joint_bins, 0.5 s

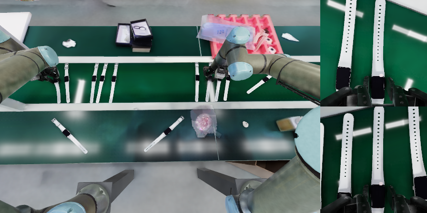R joints 90 -58 97 -128 -91 14, 627 -246 15, -1 0 -100, 23 97 0, 35. L joints 105 -53 87 -124 -90 -4, 624 678 14, -1 0 -100, -33 94 0, 34. Camera 212 73 712, 32 -2 -95, -2 -100 1

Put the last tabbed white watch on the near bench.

128 128 128 128 128 128 1 128 128 128 128 128 129 0
